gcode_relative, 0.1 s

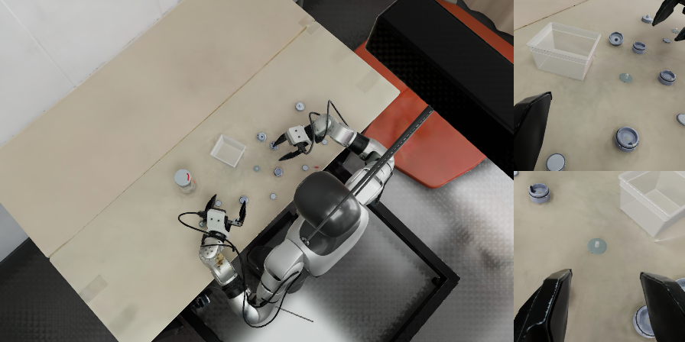R 260 -98 74, 29 82 -49, 95 -31 4, 43. L 238 124 107, 51 -82 -25, -82 -55 14, 86. Camera -24 255 1392, 21 -19 -96, -67 -74 0

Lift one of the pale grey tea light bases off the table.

T1 G91 G1 X-2.1 Y0.1 Z-1.2 A-0.4 B0.2 C0.5 S41.5
